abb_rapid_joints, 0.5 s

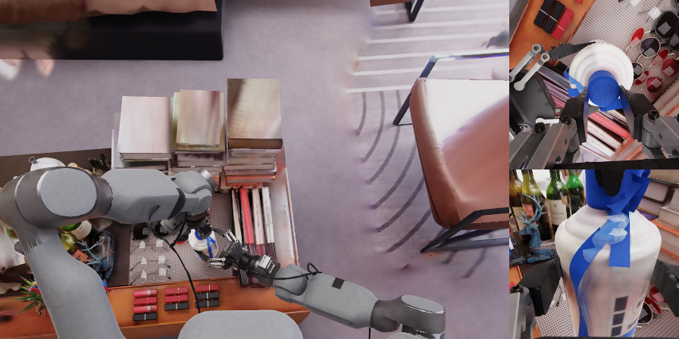R joints -34 54 -52 89 37 18 3, 406 136 198, 48 85 -20, 87 -49 0, 77. L joints -60 -72 120 -105 47 -40 11, 409 132 268, 1 -1 -100, 71 71 0, 29. Camera 40 -12 1480, 42 -1 -91, 0 -100 1
T_ROB_R: MoveAbsJ [-34.2,54.3,-52.3,89.0,36.7,17.7,2.8], vmax, fine, tool0;
T_ROB_R: g_MoveTo 77.0;
T_ROB_L: MoveAbsJ [-59.8,-72.1,119.9,-105.0,46.8,-40.1,10.6], vmax, fine, tool0;
T_ROB_L: g_MoveTo 28.6;

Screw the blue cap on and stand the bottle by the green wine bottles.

T_ROB_R: MoveAbsJ [-34.3,54.4,-52.3,89.0,36.7,17.2,3.2], vmax, fine, tool0;
T_ROB_R: g_MoveTo 35.1;
T_ROB_L: MoveAbsJ [-59.8,-72.1,120.0,-105.1,46.7,-40.1,10.7], vmax, fine, tool0;
T_ROB_L: g_MoveTo 18.5;
